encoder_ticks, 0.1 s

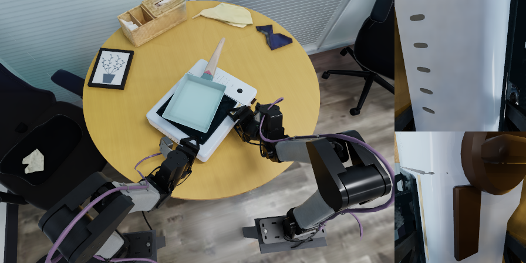R joints 9 101 31 35 -23 72, 385 -140 62, 69 50 -52, -38 -36 -85, 71. L joints -46 98 23 46 -12 -92, 294 16 63, 74 -47 -48, 36 -33 87, 71. Camera 20 17 813, 40 -3 -92, -10 -99 -1
2153,3192,2406,2442,1791,2862,71,1526,3166,2312,2568,1914,1004,71

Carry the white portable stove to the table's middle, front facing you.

2153,3161,2412,2470,1791,2853,30,1524,3131,2315,2565,1887,1040,30
